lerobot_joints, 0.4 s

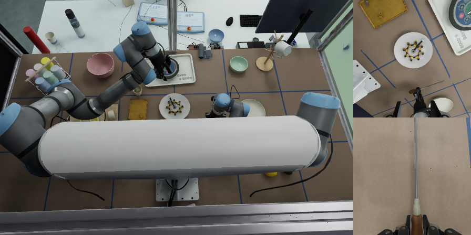R joints 30 -75 108 -82 109 74, 366 -266 53, 0 0 -100, -10 -99 0, 24. L joints -55 -148 -97 -69 -149 -114, 502 38 404, -22 -36 -91, 86 -51 -1, 52. Camera -165 23 1438, 37 -2 -93, -4 -100 1
{"right_j1.pos": 30.2, "right_j2.pos": -75.3, "right_j3.pos": 108.5, "right_j4.pos": -82.3, "right_j5.pos": 109.3, "right_j6.pos": 73.6, "right_grip.pos": 27, "left_j1.pos": -55.3, "left_j2.pos": -147.8, "left_j3.pos": -97.2, "left_j4.pos": -69.1, "left_j5.pos": -149.3, "left_j6.pos": -114.5, "left_grip.pos": 59}

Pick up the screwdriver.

{"right_j1.pos": 30.6, "right_j2.pos": -75.5, "right_j3.pos": 110.2, "right_j4.pos": -83.9, "right_j5.pos": 109.6, "right_j6.pos": 73.2, "right_grip.pos": 0, "left_j1.pos": -55.3, "left_j2.pos": -147.8, "left_j3.pos": -97.2, "left_j4.pos": -69.1, "left_j5.pos": -149.3, "left_j6.pos": -114.5, "left_grip.pos": 60}
